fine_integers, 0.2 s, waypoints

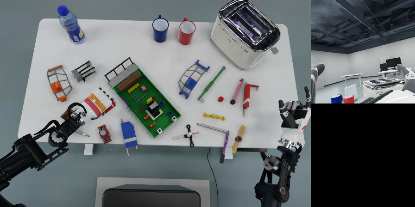R 463 -467 256, 78 35 52, 48 -86 -15, 105, tips -6 68 201, -8 195 210, -16 119 145, -37 123 145, -55 128 144. L 444 197 97, 24 -6 -97, 76 -61 23, 14, tips -16 127 183, -10 169 182, 1 134 131, 21 141 129, 39 150 128. Camera 182 -12 1023, 29 1 -96, 4 -100 0
46265,-46728,25647,-13266,-1660,-22601,10500,-574,6763,20070,-784,19512,21024,-1613,11907,14487,-3653,12344,14480,-5496,12806,14421,44371,19693,9711,26681,12967,2818,1354,-1631,12662,18291,-1045,16897,18195,111,13424,13091,2062,14104,12937,3856,14999,12837

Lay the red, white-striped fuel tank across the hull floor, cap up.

46265,-46728,25647,-13266,-1660,-22601,10438,-574,6763,20070,-784,19512,21024,-1613,11907,14485,-3653,12344,14480,-5496,12806,14421,45697,16935,11181,26393,12833,1478,0,-1631,12657,18293,-1045,16897,18196,111,13424,13091,2062,14104,12937,3856,14998,12837
